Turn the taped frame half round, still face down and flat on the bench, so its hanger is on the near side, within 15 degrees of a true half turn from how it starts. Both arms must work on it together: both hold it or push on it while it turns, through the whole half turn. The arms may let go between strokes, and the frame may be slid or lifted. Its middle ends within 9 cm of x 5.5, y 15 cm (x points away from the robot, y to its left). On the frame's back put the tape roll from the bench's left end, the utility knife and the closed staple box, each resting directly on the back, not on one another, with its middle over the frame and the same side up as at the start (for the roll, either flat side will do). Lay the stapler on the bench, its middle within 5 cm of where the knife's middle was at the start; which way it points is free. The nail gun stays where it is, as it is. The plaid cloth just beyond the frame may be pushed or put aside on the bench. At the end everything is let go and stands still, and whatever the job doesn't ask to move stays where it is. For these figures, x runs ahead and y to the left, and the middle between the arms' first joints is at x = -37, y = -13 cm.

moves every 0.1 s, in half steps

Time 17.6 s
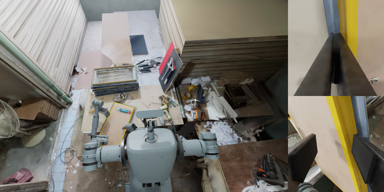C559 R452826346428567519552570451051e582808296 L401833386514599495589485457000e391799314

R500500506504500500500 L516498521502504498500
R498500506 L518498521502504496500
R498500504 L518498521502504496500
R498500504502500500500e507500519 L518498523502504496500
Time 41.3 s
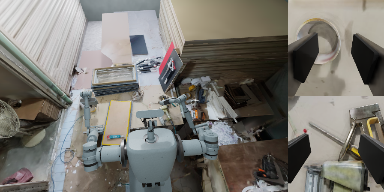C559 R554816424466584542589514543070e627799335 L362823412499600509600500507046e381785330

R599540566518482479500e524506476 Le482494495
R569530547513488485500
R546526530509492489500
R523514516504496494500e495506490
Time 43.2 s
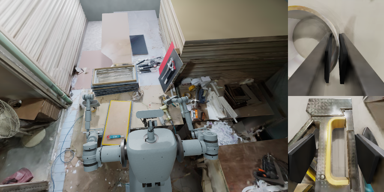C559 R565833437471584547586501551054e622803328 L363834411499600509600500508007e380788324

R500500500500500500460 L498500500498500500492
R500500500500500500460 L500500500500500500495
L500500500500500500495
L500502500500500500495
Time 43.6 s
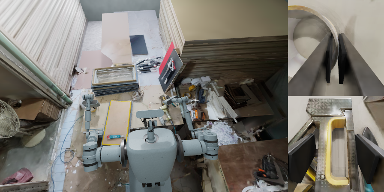C559 R565833437471584547586501551054e622803328 L363834411499600509600500508007e379788325

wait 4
R495488512 L500476500
R490478521 L500452500
R489450519 L504428500
R489424515e457488533 L510410501
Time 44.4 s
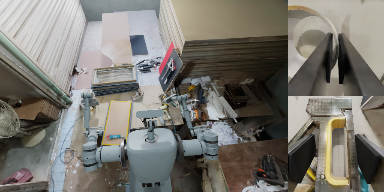C559 R564827439472585545586501551054e619801333 L363823409499600508600500507007e380786327

R448430500506500502490e429498515 L548426498
R403448481506502504490 L585448490
R372472464506500504490 L616476483
R365490460510502505490 L628496479e558530498
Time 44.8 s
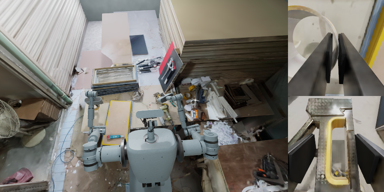C559 R548818436471582549587501550054e606801334 L378813407498600509600501509007e386787331

R361498455508502505490e390512446 L634502476e562530497
R359498453506500504490e384504445 L630502476
R359498453506502506490 L628502477
R361500455508502505490 L628502477
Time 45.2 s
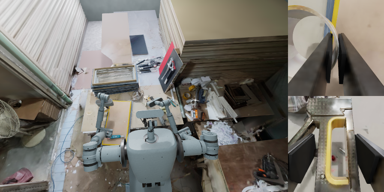C559 R515818426470578555588500548054e583802323 L409813402499600509600501508006e401793330

R371506458508500505490 L616508479
R379508461506500504490 L604512480
R414534471 L565532487
R451556482502500502490 L531550494
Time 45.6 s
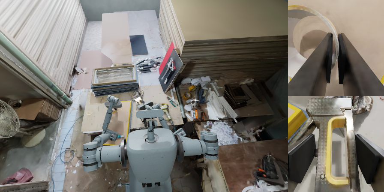C559 R493822419467575558588501548054e573801316 L427818399499600510600500507006e412797328

R479568490 L508544497
R494568496 L502528496
R498550498 L500514498
R500534498e516506503 L500504500
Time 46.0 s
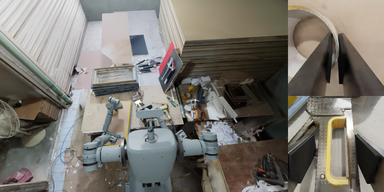C559 R492835419468575558588501547054e575803313 L428823398499600509600500508006e412799324

R500516500500500500517e512504507 L500500500500500500530
R500504502500500500517 L500500500500500500530
R500500500500500500511 L500500500500500500517
hold
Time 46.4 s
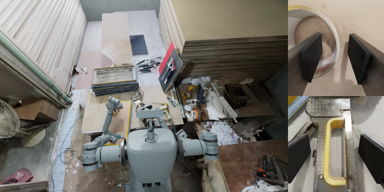C559 R492835419468574559588501547070e576803314 L428823398499600509600500508036e412798325

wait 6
R504474494 L500474500
R507448488 L500446500
R528432500500504500490 L476428498
R549424512500506500490 L452422494
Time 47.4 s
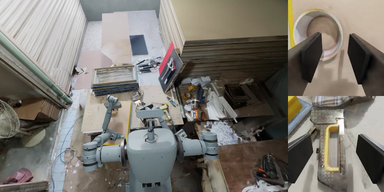C559 R496825418469575558589501546063e577803315 L424813397499600508600500507036e411795329

R582432532502514500500 L418440492
R609448548500520500500 L397462488
R632464536500520500500 L409474489
R639474518500518502500 L436482493
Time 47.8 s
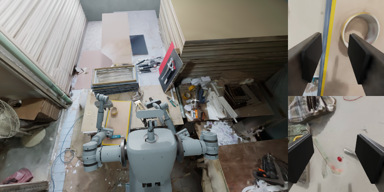C559 R519814425476575562594501534061e583804318 L406805394499600508600500508036e402792331

R640488500500516500500 L470492496
R643496491500516500500 L492498499
R644502483498516500500 Le512502503
R640502482500518500500 Le514502503
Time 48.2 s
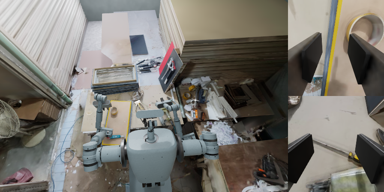C559 R549813423484575564597502523061e596808313 L403804394499600509600501508036e401792331

R642502481500518500500e557514458
R640504480498516498500
R644502481498518500500
R642504481500518500500
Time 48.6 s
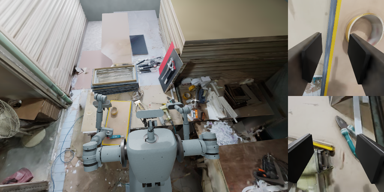C559 R576813419491576565599502511061e607810306 L404804394499600509600500507036e401792331

R644502479500518498500
R640502478498518498500
R642502479498518500500
R644502479498518500500
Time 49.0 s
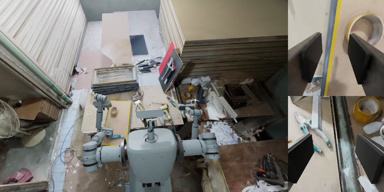C559 R610814414501576565600502496061e623810297 L404804394499600509600501508036e402792331

R644502481500518500500
R640502480500516500500e573486463 Le514502503
R639510470498518498500e570484455 Le514502503
R635514462498520498500
